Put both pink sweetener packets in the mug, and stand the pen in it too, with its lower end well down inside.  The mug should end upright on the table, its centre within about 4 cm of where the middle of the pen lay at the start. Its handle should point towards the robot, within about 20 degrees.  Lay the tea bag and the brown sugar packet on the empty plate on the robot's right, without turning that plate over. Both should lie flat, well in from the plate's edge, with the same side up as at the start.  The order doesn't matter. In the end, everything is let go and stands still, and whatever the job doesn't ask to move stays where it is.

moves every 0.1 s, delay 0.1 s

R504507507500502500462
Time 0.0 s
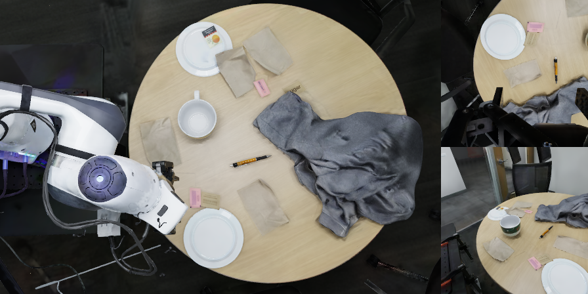C583 R471745248522597490494512599088e347652293

R509513513501505501462
R515522523502508501465
R520529529502511501475
R522532532502512501484
R523533532502512501494
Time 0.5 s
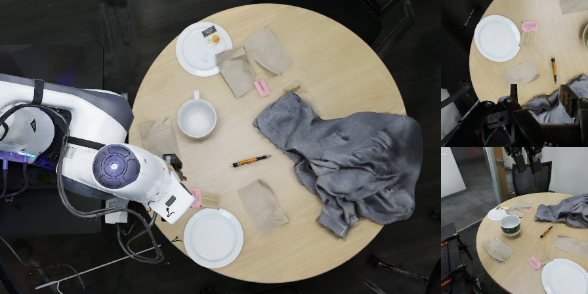C583 R475752256520597489502510599050e353652294

R523533532503512501500
R523532531503513501500
R518523522502510500500
R520522522502510500500
R522522524502511500500
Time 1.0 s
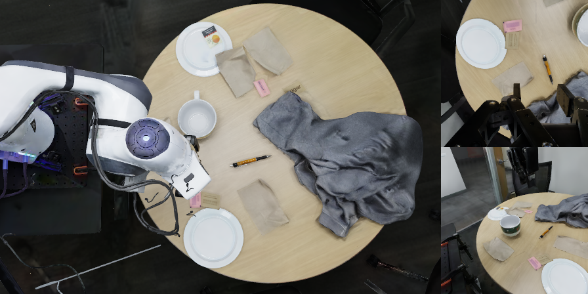C583 R481763266517598489515508599050e363652295

R525525528503513501500
R522520523502510501500
R523522523502510501500
R524524524502511501500
R526528528503512501500
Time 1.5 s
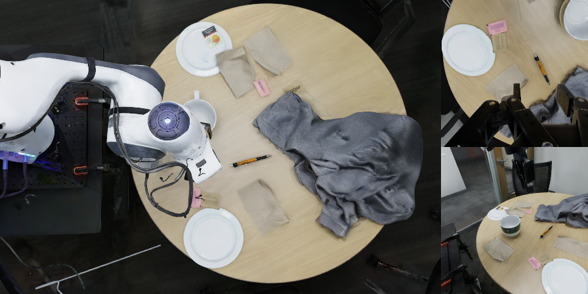C583 R486772275514598490527506596050e373654296

R522522523502510500500
R523524524502510501500
R524525525502511501500
R526527529503512501500
R523522523502510500500
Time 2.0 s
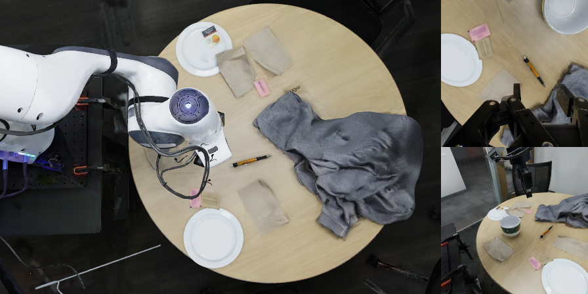C583 R493781285511599490538505592050e383657297

R523524524502510501500
R524525526502511501500
R526528530503512501500
R522523524503510501500
R523525525503510501500
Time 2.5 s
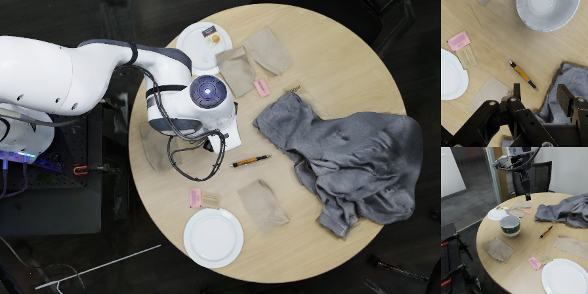C583 R499790295509599491548503587050e394662300

R524526526502511501500
R527529530502513501500
R522523525502510501500
R523525526502510501500
R524527526503511501500
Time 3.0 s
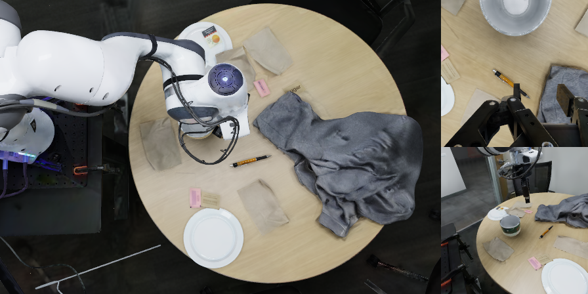C583 R505799303507599492558502581050e404668303

R526529530503513501500
R521524524502510501500
R522526526502510501500
R523527527502511501500
R525529531503513502500
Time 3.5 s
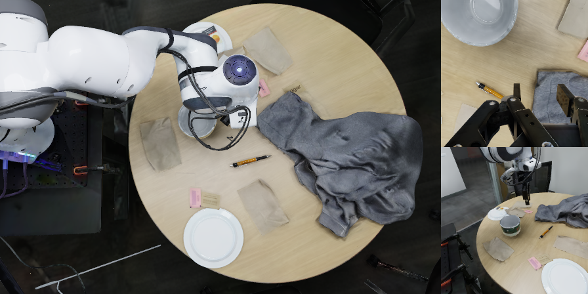C583 R511809312505600494567501574050e412676307

R521524525502510502500
R521526526502510502500
R521527527502511503500
R523529530503513503500
R519523524502511503500
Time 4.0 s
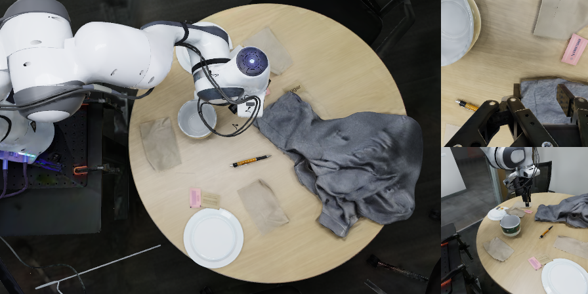C583 R518818322504600496576499565050e419685311

R519526526502512503500
R519526525502513504500
R519525525503513504500
R518524524503512503500
R514517517502509503500
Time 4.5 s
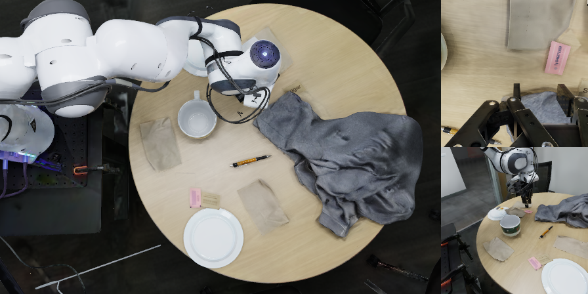C583 R524827331502600499584499554050e425695315

R511514514501506502500
R509512512501505502500
R508511512501504502500
R507510511501504502500
R506509510501503503500
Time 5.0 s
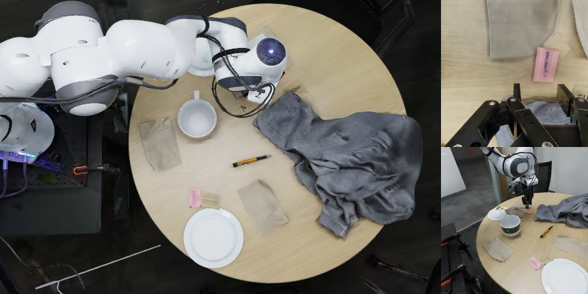C583 R527831334502600499586499551050e428701316

R505509510501503503500
R505508510501503502500
R504508510501503502500
R503507508500502502500
R502505507500502502500
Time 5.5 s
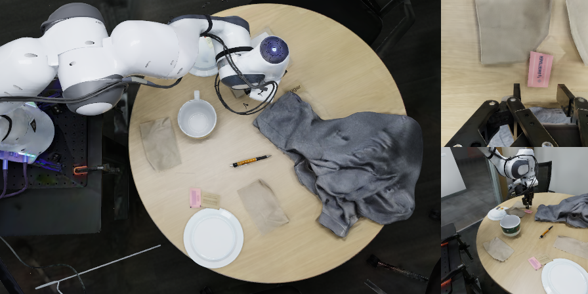C583 R529834337502600500587499550050e429705317

R501503505500502502500
R500501503500502502500
R499500502500502502500
R499500502500502502500
hold
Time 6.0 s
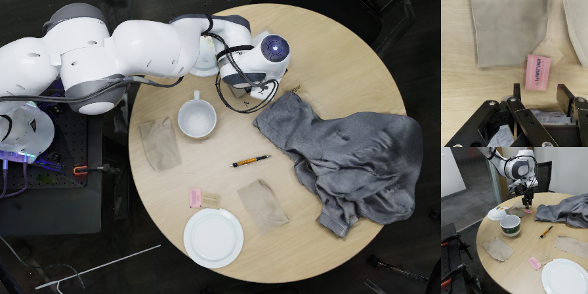C583 R529835337501600499587499549050e430706318

hold
hold
hold
hold
hold
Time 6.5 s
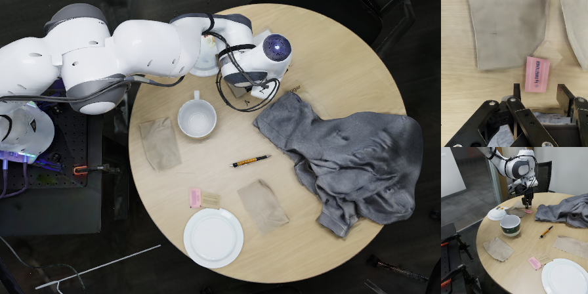C583 R529835338500600500588500548050e430707318

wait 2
R501505500
R501511501500501500500
R502517502
R503520502500502500500
R504516502
R505514501
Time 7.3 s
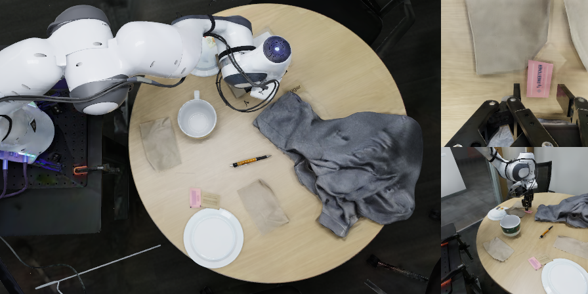C583 R529840338499600500588501547050e431710318

R505513501
R504509500
R504509500
R504509500
R504509501
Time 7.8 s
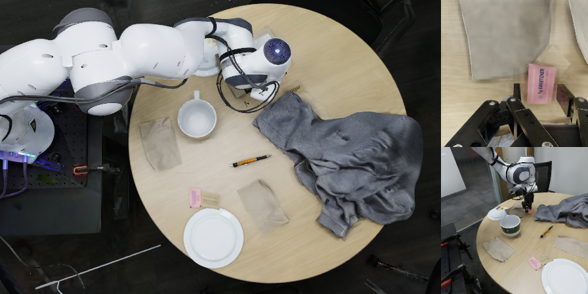C583 R529843338498600500589502546050e432713319

R504509501
R504508500
R504507500
R504506500
R504505500
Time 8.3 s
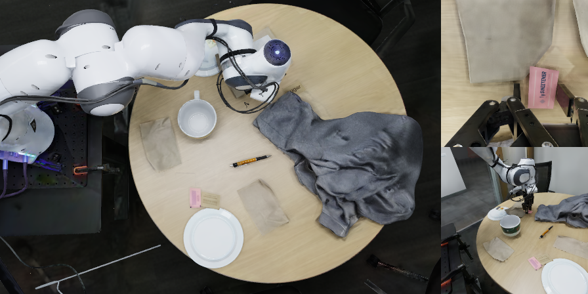C583 R529846338498600500589502546050e432715319

R505504500
R505503500
R505502500
R504502500
R504501500
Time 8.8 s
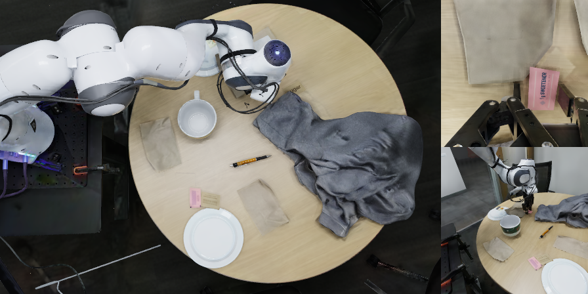C583 R529846339498600500589502546050e432716319

R503501500
R502501500
hold
hold
hold
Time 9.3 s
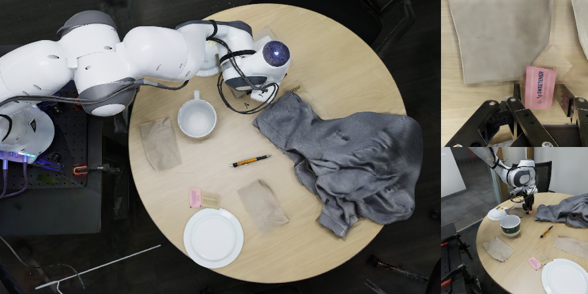C583 R530847339500600500589500546050e432716319

hold
R499501500
R499502500
R499503500
R499504500
R499503500
R499503500
R499503500
R499503500
R499503500
R499503500
R499503500
R499503500
R499502500500500500494
R499501500500500500494
R499501500500500501489
R498501500500500501493
R500500500500500500500
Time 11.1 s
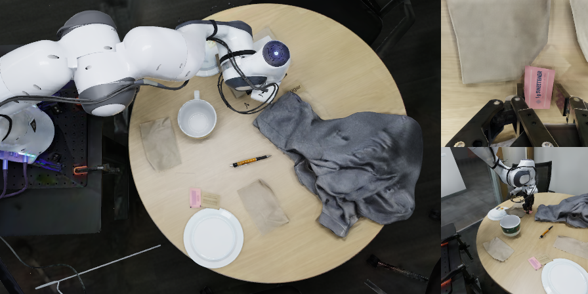C583 R530847339500600500589500546037e432716319

R500500500500500500505
R500500500500500500505
hold
hold
hold
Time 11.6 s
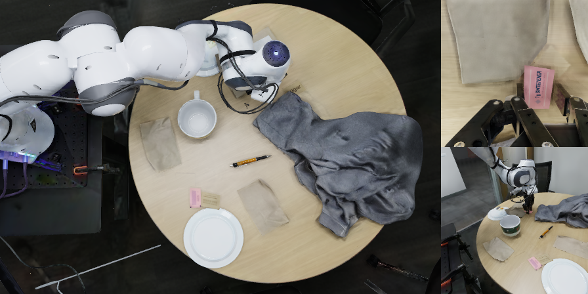C583 R530847339501600500589500546043e432716319

R498500500
R497500500500500501500
R497500500
R497500500
R497500500
R497500500
R497500500
R497500500
R497500500
R497500500
R497500500
R497500500
R497500500500500501492
R497500500500500501492
R498500500500500501491
R498501500
R498501500500500501481
R498501500500500501482
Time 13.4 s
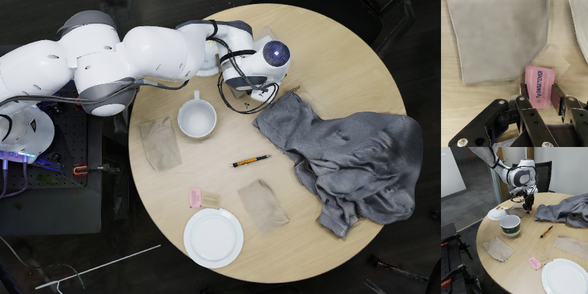C583 R530847339500600500589500546034e432716319

R498501500500500501482
R498501500
R498501500
R498501500
R498501500
R498501500
R498501500
R498490500
R498480500
R494460498500496501490
R491440496500492500490
R479437490500488500490
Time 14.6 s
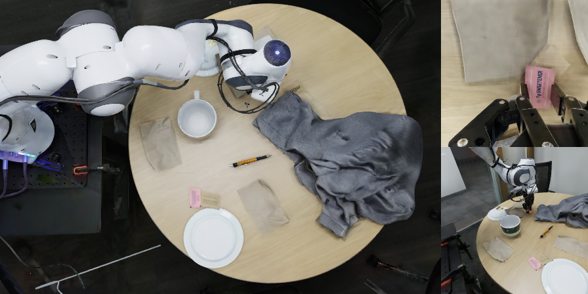C583 R530843339500600500588500547033e431712319

R467442483500486500490
R456453477499485500490
R463466480499488500490
R462472478499488499490
R461473478500488498490
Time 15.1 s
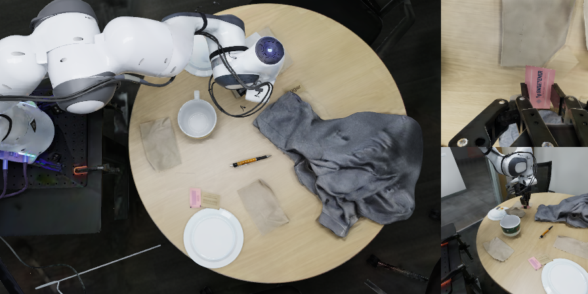C583 R520830334497600500582502558033e426696316

R458472476500486497490
R467474481500489497490
R466472481500489497490
R464471482501488497490
R460470480501486497490
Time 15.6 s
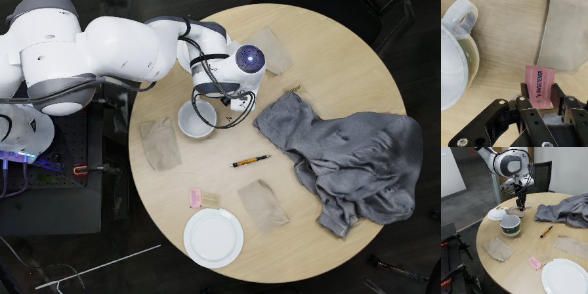C583 R507826327497600499575503566033e419685313

R469473484501489497490
R467471483501488496490
R466471482501487496490
R461470480501486496490
R470473484500489496490
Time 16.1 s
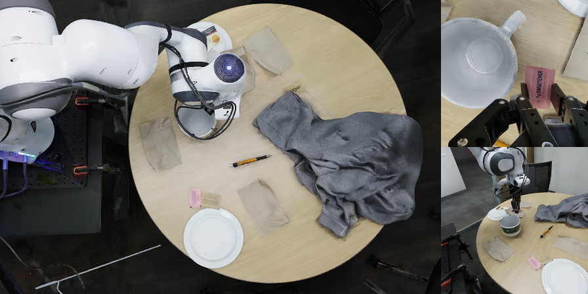C583 R494821320496600500567503574033e412676309

R469477483500488496490
R466482482500486496490
R463486480501484496490
R470501483501487496490
R480512488501491496490
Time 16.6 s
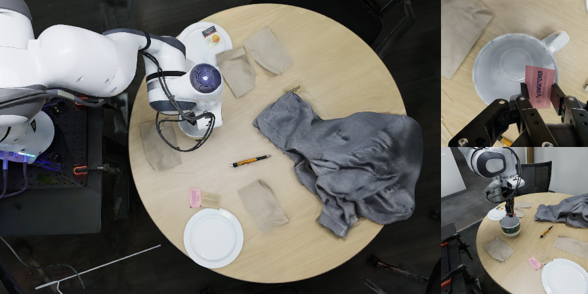C583 R481820314496600500558503581033e406670306

R490520493500494496490
R498521497500495496490
R504520500500495496490
R508517501500496496490
R510514501500496496490
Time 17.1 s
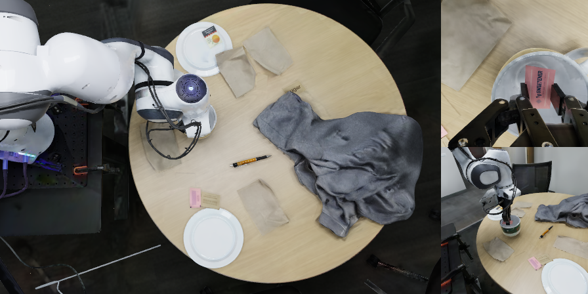C583 R475829311496600499557503582033e408672305

R512510501501496496490
R513507502501496496490
R514505502501496496490
R515505502501496496490
R516505502501496496490
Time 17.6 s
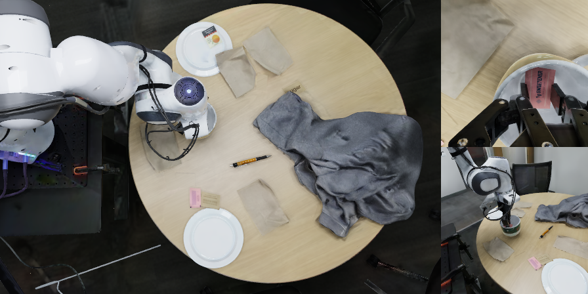C583 R474834311496600499556503583033e412675306

R516504502501496496490
R515501502501496496490
R515498502501496497490
R515496502501496497490
R514496502501496497490
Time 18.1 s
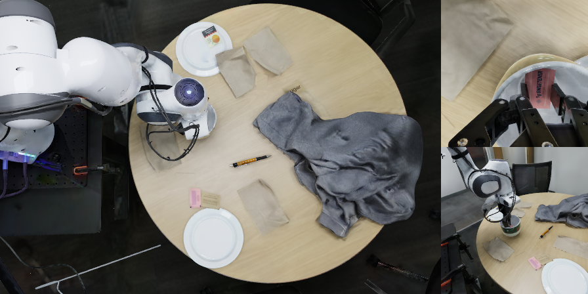C583 R474836311497600499556502583033e413676306

R514496502501496497490
R512496501501497497490
R509498501
R504499500
hold
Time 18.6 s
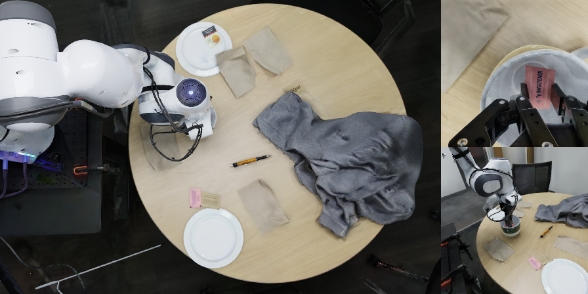C583 R478835311499600500554500584033e413676305

hold
hold
hold
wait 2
R499500500499500500514
R499499500499500500508
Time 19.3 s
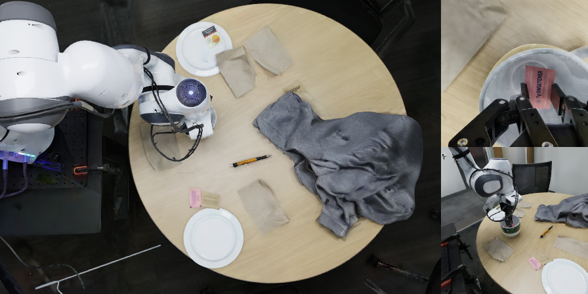C583 R478835312500600500553500585033e414677304

R499499500499500500508
hold
R499488500
R499477500
R499456497500499500500
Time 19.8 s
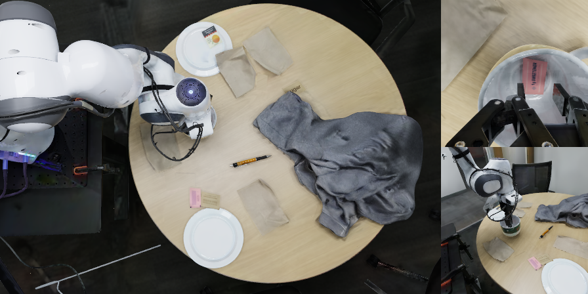C583 R478834312500600500553500585041e412675304

R497437494500498501500
R492445478499494501500
R487460463499490501500
R483479451500488502500
R482493446500487503537
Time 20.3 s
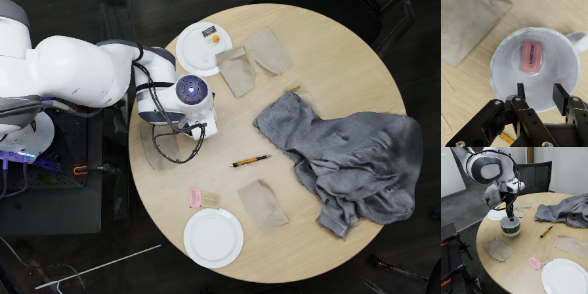C583 R480820306502600500546499589041e405669301

R484500446500486503537
R486501450500485502533
R489500464500488501524
R490501466501489501515
R492503465501489501507
